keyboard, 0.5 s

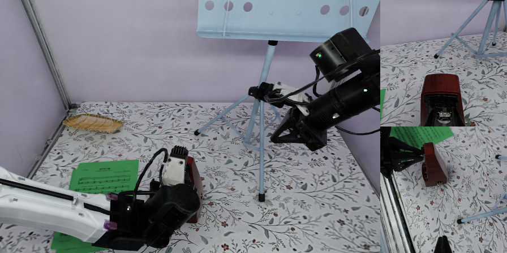R 179 359 383, -56 80 23, 39 1 92, 0. L -21 492 393, 24 26 94, 97 2 -25, 15. Camera 671, 0 65 76, 100 1 0

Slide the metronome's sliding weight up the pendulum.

L> a4 f4 s14 z13
